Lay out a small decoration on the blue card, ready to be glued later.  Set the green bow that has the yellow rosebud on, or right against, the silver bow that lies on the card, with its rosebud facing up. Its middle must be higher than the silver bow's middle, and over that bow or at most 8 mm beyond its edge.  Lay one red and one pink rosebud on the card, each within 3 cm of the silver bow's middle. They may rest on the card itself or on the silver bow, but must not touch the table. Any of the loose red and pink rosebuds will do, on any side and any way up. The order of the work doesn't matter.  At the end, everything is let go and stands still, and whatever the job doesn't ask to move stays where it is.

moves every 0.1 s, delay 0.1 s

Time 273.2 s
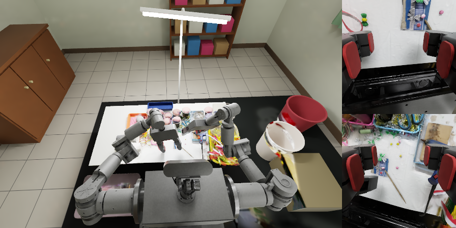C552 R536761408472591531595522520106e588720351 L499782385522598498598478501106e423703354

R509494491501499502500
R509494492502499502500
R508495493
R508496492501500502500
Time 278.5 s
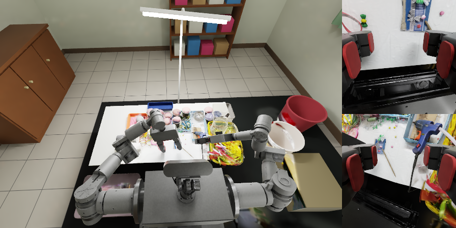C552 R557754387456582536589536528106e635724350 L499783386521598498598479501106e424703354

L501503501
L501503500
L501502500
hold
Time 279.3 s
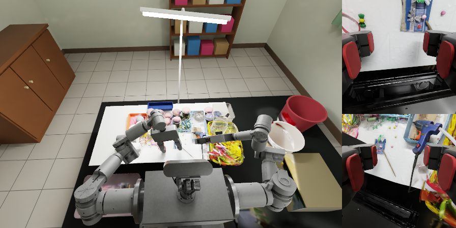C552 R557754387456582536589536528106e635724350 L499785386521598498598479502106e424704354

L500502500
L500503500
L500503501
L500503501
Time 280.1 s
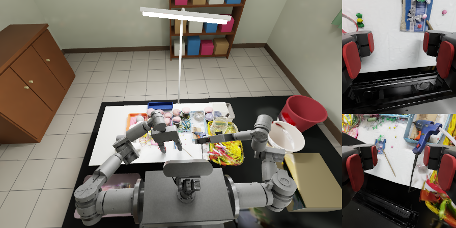C552 R557754387456582536589536528106e635724350 L500786385522598498598478501106e424705354

L500502500e504505498
L500503500
L500500500
L500500500
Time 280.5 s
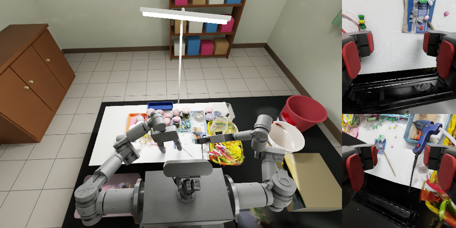C552 R557754387456582536589536528106e635724350 L499787386521598498598479502106e424706353

hold
L500500499
L500498499
hold
L501500501
L502500501
L502499501
L500500502
L500500502
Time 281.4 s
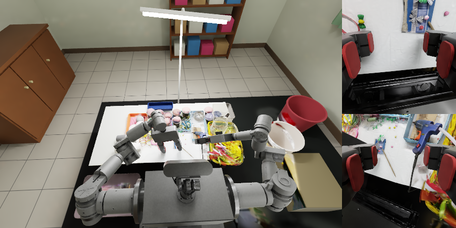C552 R557754387456582536589536528106e635724350 L499787386521598498598479502106e425706353

L501500502
L501500503
L500500500
L500500500
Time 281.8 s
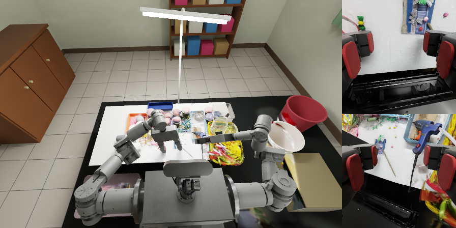C552 R557754387456582536589536528106e635724350 L499787387521598498598479501106e425705353

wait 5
L500500501
L500500502
L500500502
L500500502
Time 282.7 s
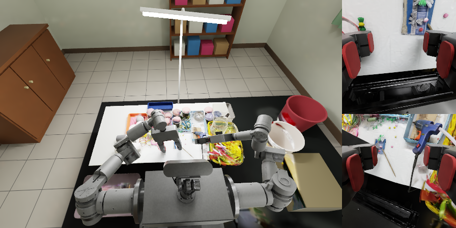C552 R557754387456582536589536528106e635724350 L499787387521598498598479502106e425705353

L500500503
L500500503
L500500503
hold
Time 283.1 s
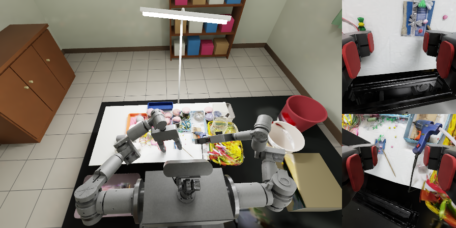C552 R557754387456582536589536528106e635724350 L499787388521598498598479502106e425705354

L500500502
L500500503
L500499503
L500499503
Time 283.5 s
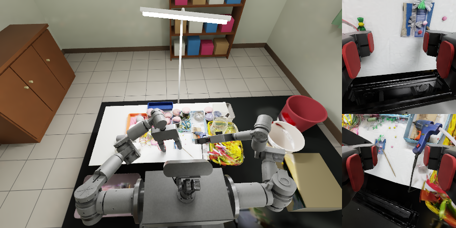C552 R557754387456582536589536528106e635724350 L500787389521598497598479502106e426704354

L500500503
hold
L500500502
L500500503
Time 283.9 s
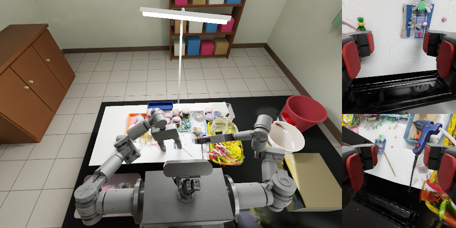C552 R557754387456582536589536528106e635724350 L500787389521598497598479502106e426704354

L500500503
L500500503
L500500503
L500500502
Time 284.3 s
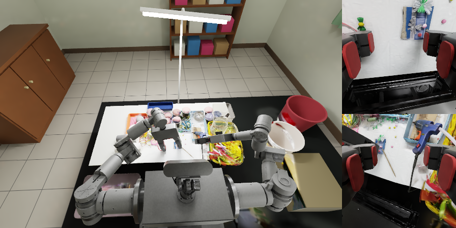C552 R557754387456582536589536528106e635724350 L499787390521598497598479502106e426703354

L500500502
L500500503
L500500503
L500500503
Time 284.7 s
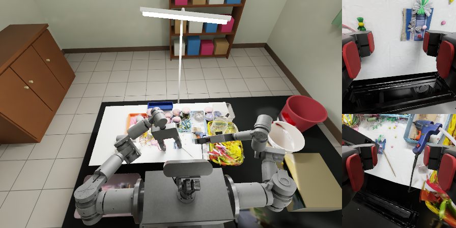C552 R557754387456582536589536528106e635724350 L499787391522598497598479502106e426703354

L500500503
L500500500
L500500500
hold
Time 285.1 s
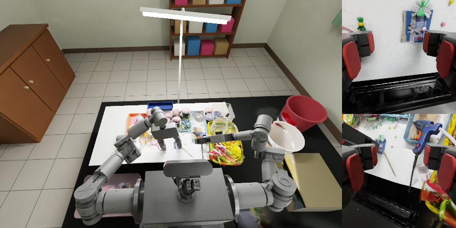C552 R557754387456582536589536528106e635724350 L499787392521598498598479502106e427702354

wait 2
L500499499
L500497498
L499491499
L499486499
L493487504501500502500
L487488508502501504500
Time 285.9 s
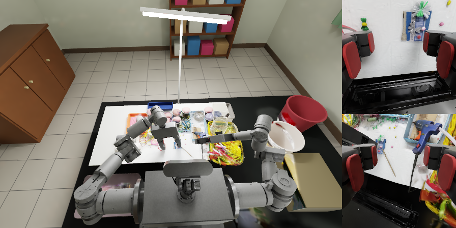C552 R557754387456582536589536528106e635724350 L498782392520598499598480501106e427700354

L488492509503501504492
L489497509502501503492
L489499509502501502506
L494499505501500501506
